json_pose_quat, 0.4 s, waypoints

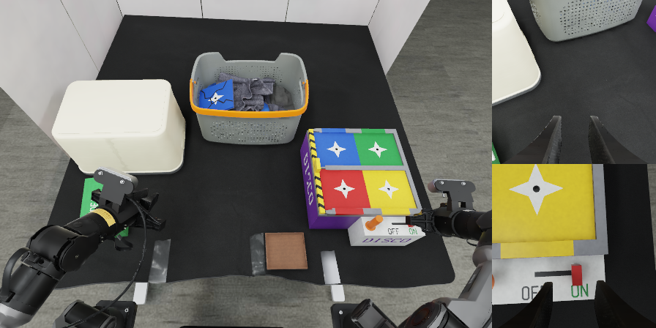R 233 -461 191, 41 -2 -91, -2 -100 2, 31. L 248 196 268, 70 -31 -65, -40 -92 0, 20. Camera -4 -7 857, 50 -2 -87, 1 -100 2
{"right": {"position": [0.233, -0.461, 0.191], "rotation": [0.010, 0.977, -0.010, 0.211], "gripper": 0.031}, "left": {"position": [0.248, 0.196, 0.268], "rotation": [0.087, 0.889, -0.185, 0.409], "gripper": 0.020}}

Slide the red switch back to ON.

{"right": {"position": [0.244, -0.426, 0.253], "rotation": [0.093, 0.914, -0.158, 0.362], "gripper": 0.030}, "left": {"rotation": [0.088, 0.889, -0.185, 0.409]}}
